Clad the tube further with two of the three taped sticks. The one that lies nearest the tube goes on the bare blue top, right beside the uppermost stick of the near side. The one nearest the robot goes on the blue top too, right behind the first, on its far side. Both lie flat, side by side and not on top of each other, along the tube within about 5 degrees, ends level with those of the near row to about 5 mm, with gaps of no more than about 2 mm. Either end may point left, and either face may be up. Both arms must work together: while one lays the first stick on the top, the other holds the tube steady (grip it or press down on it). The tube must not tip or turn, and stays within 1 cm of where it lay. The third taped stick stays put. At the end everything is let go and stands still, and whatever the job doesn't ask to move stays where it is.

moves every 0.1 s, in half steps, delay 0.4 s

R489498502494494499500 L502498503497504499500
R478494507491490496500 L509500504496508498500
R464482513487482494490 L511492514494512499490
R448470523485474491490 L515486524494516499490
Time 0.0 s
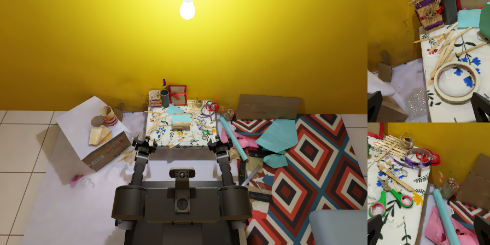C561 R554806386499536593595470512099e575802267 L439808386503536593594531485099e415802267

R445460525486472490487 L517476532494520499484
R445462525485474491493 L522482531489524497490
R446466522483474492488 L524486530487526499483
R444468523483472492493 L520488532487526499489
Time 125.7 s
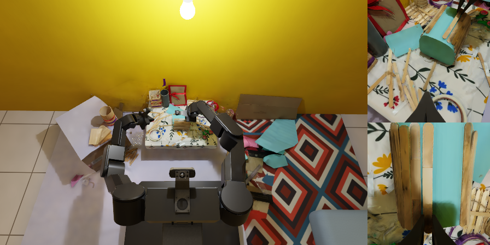C561 R505810420478596517500482598008e561738359 L451798412571559539548500412000e396774323

R500500500500500500506
hold
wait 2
R500490500
R500480500
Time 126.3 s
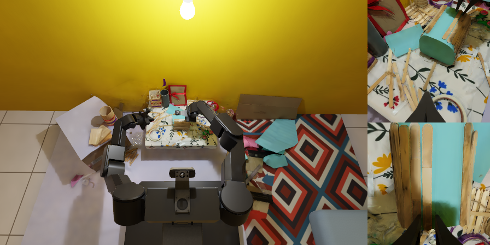C561 R505810420478596517500482598015e561738359 L451798412571559539548500412000e396774323

R498460497
R492442495
R494438494
R495444492
R494468490
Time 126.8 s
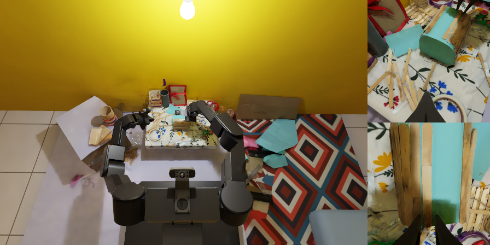C561 R505809420480597517500483599015e562737359 L451798412571559539548500412000e396774323

R495488496
hold
hold
hold
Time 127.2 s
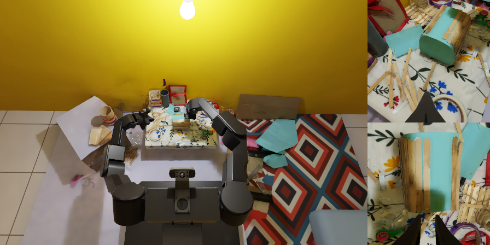C561 R504799419479596517500483599015e565735359 L451798412571559539548500412000e396774323

hold
hold
hold
hold
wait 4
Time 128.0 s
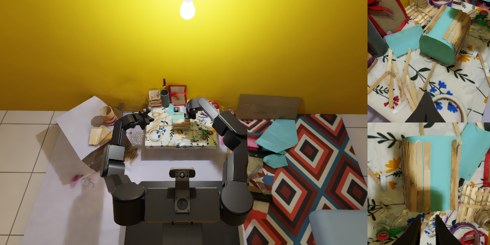C561 R504798418479596517500482598015e566735359 L451798412571559539548500412000e396774323

R495502484498498501500
R490502469498494501500
R481504443497488502495
R475514423492484503495
R473520423491484501500
R473524427493486500500
R474528424494484502500
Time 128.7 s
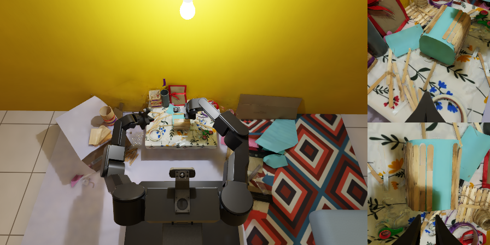C561 R503796416478596517498482598014e568735358 L451798412571559539548500412000e396774323

R479532428494484502500
R486556440493486500500
R488572455494488499500
R493576462493492497500
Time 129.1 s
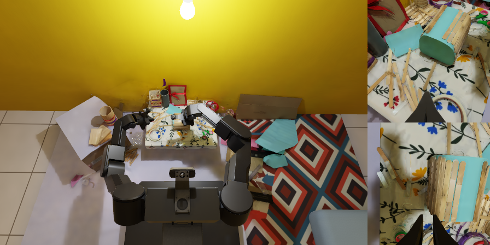C561 R498797404476596512489485598010e571739356 L451798412571559539548500412000e396774323

R496582472493494497495e481548488
R497578488495496496495e476542492
R495576492491500501500
R499554498494502499506
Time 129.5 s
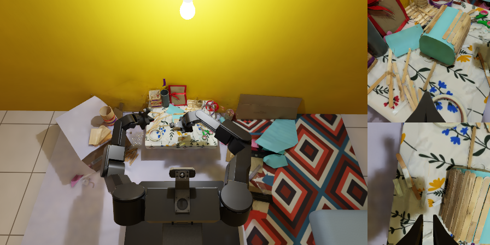C561 R496805395473596509481486597010e572744354 L451798412571559539548500412000e396774323

R504546500495502496500
R502548496
R500548493
R503548489495500496496
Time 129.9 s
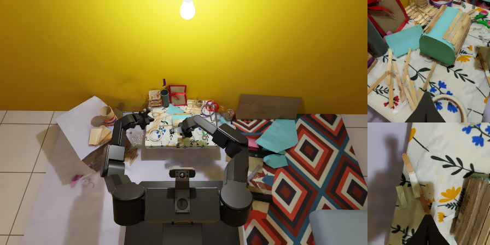C561 R495816393473596506477487596000e570750353 L451798412571559539548500412000e396774323

R502542492495500496500
R502536492495500496500
R502536492
R504538491
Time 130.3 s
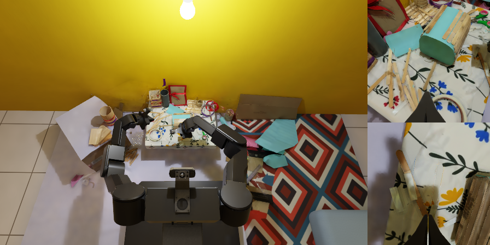C561 R495821394473596506477487596001e568752353 L451798412571559539548500412000e396774323

R503540489
R501532490
R501524490
R501520490
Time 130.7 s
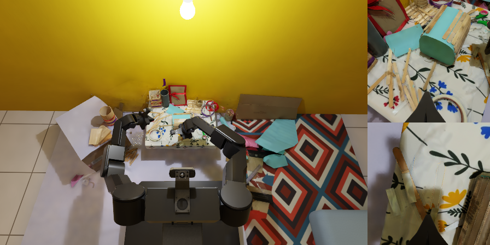C561 R495824395473596506477487596000e567752353 L451798412571559539548500412000e396774323

R501520490
R501520490
R501520490
R500516493
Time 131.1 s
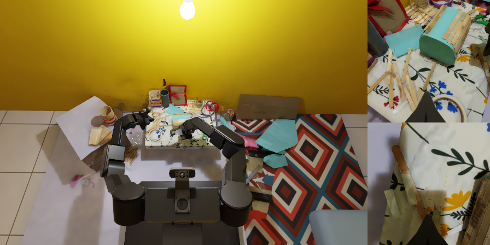C561 R495826394473596506477488596000e566753353 L451798412571559539548500412000e396774323

R501510497
hold
hold
hold
hold
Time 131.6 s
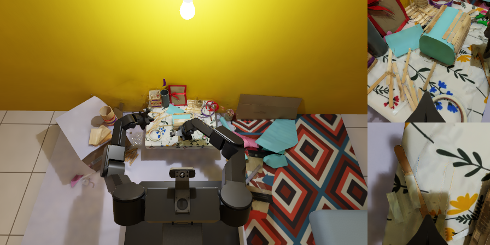C561 R495828393474597504477489597000e565754352 L451798412571559539548500412000e396774323

R501510497
R502520496
R501522494
R501518497
R498510501
R501508502
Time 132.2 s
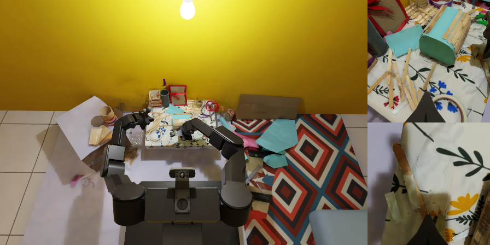C561 R495829393474597505476489597000e565754352 L451798412571559539548500412000e396774323

R497506499
R493506497
R487506494
R479506489
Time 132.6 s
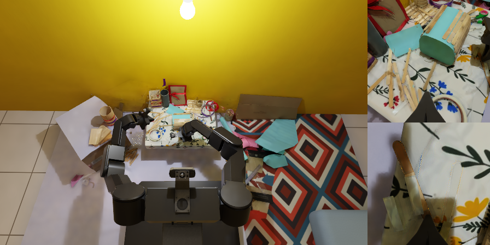C561 R495832393474597504476490597000e564755352 L451798412571559539548500412000e396774323

R480506487
R482506486
R490506488
R494506490
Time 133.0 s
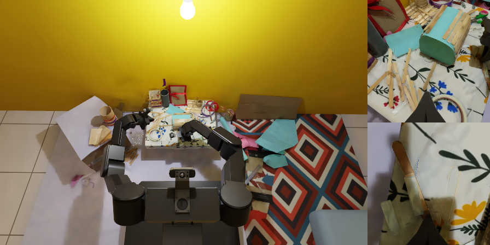C561 R494832393475597505477489597000e563755352 L451798412571559539548500412000e396774323

R495498492
R497492495
R494472494
R494450494
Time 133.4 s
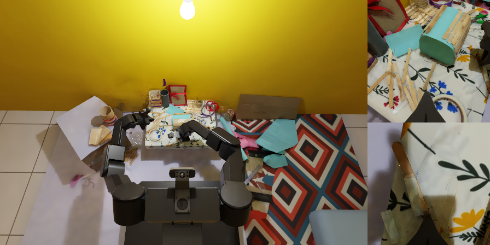C561 R492832393475597505476488596000e561756352 L451798412571559539548500412000e396774323

R495420496
R501402497503498505500
R504424510506498506500
R495452515509496506500
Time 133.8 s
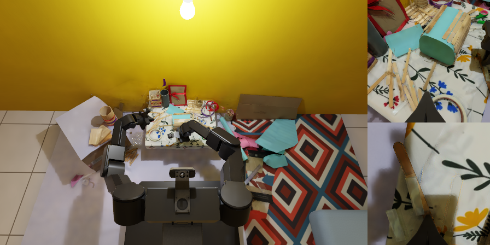C561 R492831391477597503477491597000e562755352 L451798412571559539548500412000e396774323

R496478509
R499482506
R499482506
R499482506
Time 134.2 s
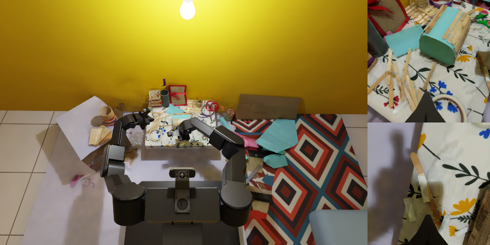C561 R492821389476597502477492597000e566753352 L451798412571559539548500412000e396774323

R500484507
R503486508
R502492506
hold
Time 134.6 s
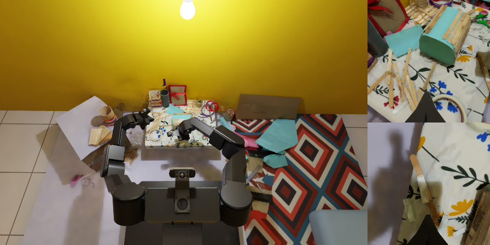C561 R491820389475597503476491597000e566753352 L451798412571559539548500412000e396774323

hold
hold
R514500500
R529500501503498498500
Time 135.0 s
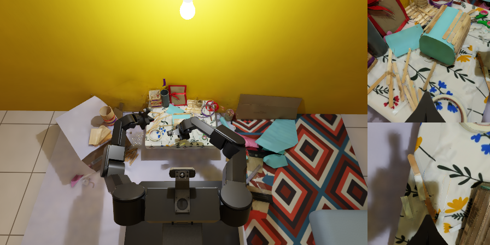C561 R491818390474597504476490597000e567752353 L451798412571559539548500412000e396774323

R558502502507496496500
R572504502508494495500
R564504500508494495500
R557512497507494496500
R548518494507492496500
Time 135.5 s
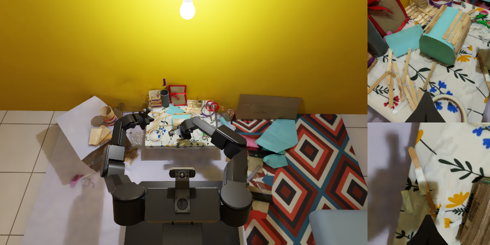C561 R495818390475597505475488596000e570752352 L451798412571559539548500412000e396774323

R550522492507494496500
R535520492
R518530487
R505540485498496497500
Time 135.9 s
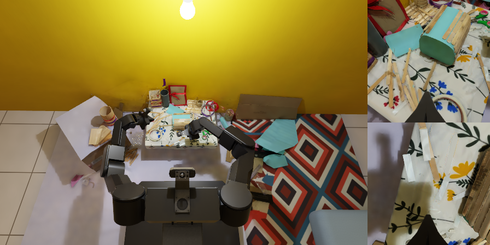C561 R508819392478597511471482594000e579750349 L451798412571559539548500412000e396774323

R505546482
R507544484496498498500
R509538487
R507538489
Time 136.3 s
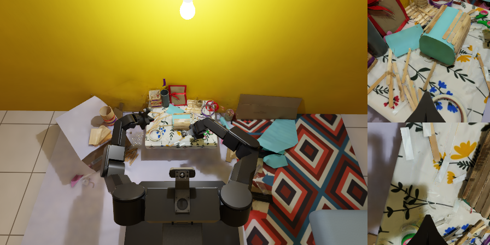C561 R514820394478596515469478592000e583750348 L451798412571559539548500412000e396774323

R507540489497502495500
R507542489497502495500
R500540486
R499532487
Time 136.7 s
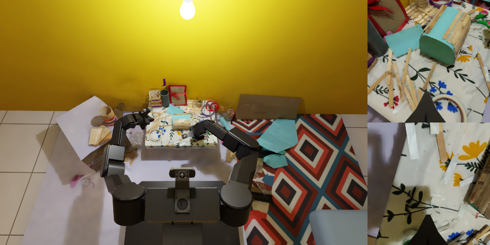C561 R514823393478596515467478592000e583751347 L451798412571559539548500412000e396774323

R501526487
R501524487
R501524487
R501524487
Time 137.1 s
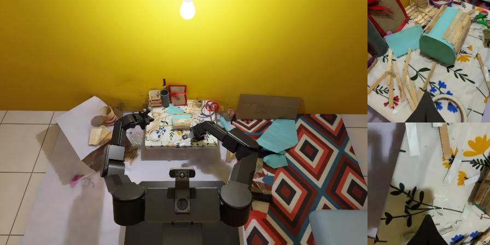C561 R515826394479596517467477592000e583752347 L451798412571559539548500412000e396774323

R501524487
R501518490
R500510496
hold
hold
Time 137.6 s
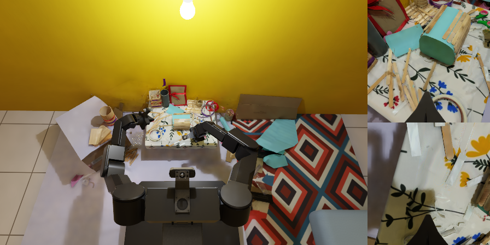C561 R515827393480597516467478592000e582752347 L451798412571559539548500412000e396774323

hold
hold
R498508504
R495516508
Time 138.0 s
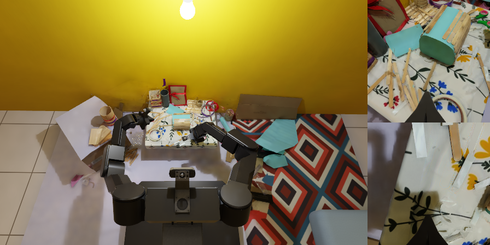C561 R515829392480597515467479592000e582753347 L451798412571559539548500412000e396774323

R495518508
R497516507
R502510511
R504506514
R506500520
R506496525
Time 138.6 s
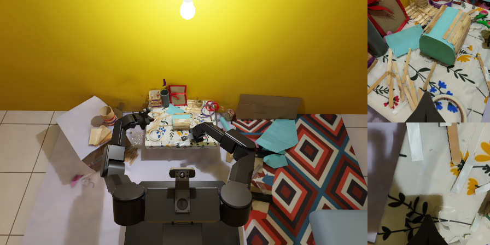C561 R514831393480597515467479592000e580754348 L451798412571559539548500412000e396774323

R507498526
R509498525
R510498524
R510498524
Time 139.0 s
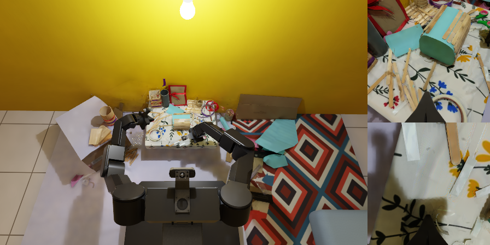C561 R514833395479597513467480592000e578754348 L451798412571559539548500412000e396774323

R512500523
R513500520
R500500500500500500500
R500500500500500500500
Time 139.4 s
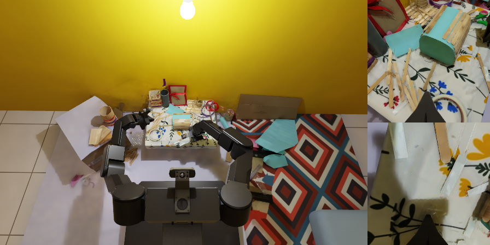C561 R513833397479597513466480592000e576753350 L451798412571559539548500412000e396774323

hold
hold
hold
hold
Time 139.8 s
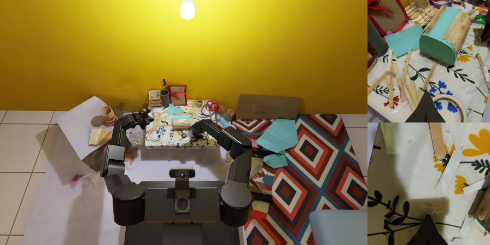C561 R514833398480597513466480592000e575752350 L451798412571559539548500412000e396774323

R502494496 L500500500500500500514
R498490494 L500500500500500500508
R497476492 L500500500500500500513
R495462489 L500500500500500500505
R492436491502500503514 L500500500500500500512
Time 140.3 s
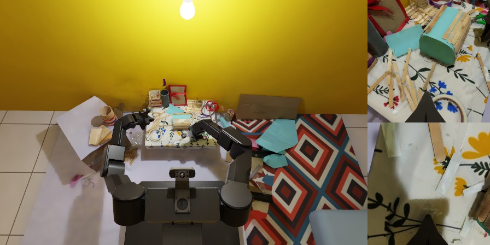C561 R513833398479597513466480592000e575752350 L451798412571559539548500412001e396774323

R489422493502498503512 L500500500500500500509
R486424500503496505511 L500500500500500500506
R488428507506498506519 L500500500500500500510
R493432511507500503519 L500500500500500500509
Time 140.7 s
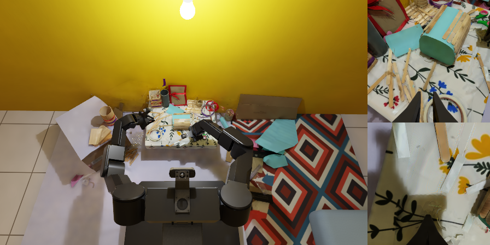C561 R514830396481597512467482593000e577752350 L451798412571559539548500412015e396774323

R494442509505498504511 L500500500500500500505
R492448510505498504500
R495454510
R497462511
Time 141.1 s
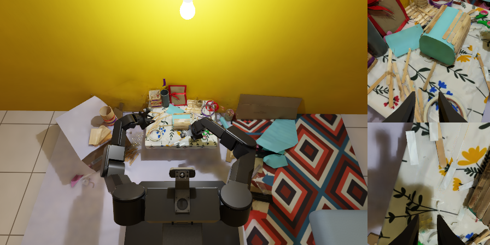C561 R512821393480597511466483593023e580750349 L451798412571559539548500412027e396774323

R496464509
R496462509
R496458509
R497458511
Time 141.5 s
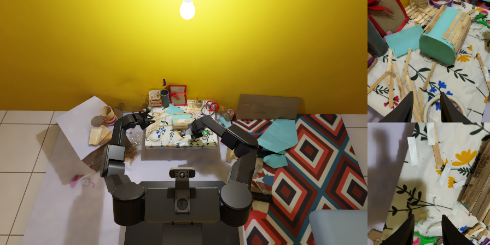C561 R512816393480597511466482592029e581748349 L451798412571559539548500412030e396774323

R497462511
R497468511
R496474509
R497474511
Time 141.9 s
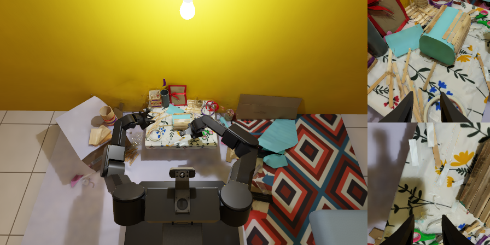C561 R511814392480597511466483592029e582747350 L451798412571559539548500412030e396774323

R499474510
R499476510
R497476511
R498482508
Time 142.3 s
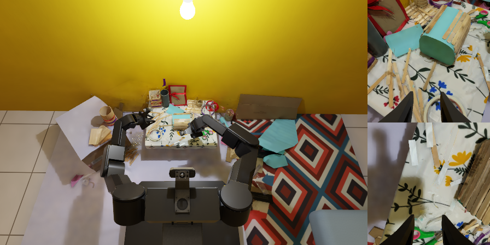C561 R511812392480597511466482592029e582746350 L451798412571559539548500412030e396774323

R498490504
R500496500
hold
hold
hold
